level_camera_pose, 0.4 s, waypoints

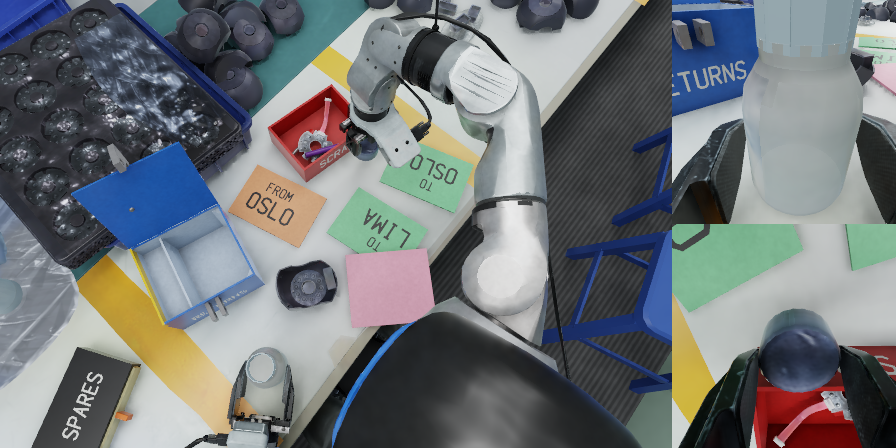R 50 628 341, 1 100 0, -79 1 -61, 42. L -101 653 -14, 9 3 100, 100 0 -9, 55. Camera 690, 0 95 31, 100 0 0
R512657335501600500421501439042 L475663247509503600600500491055

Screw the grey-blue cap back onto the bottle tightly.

R513652335500600499421500439030 L475663247509503600600500491040
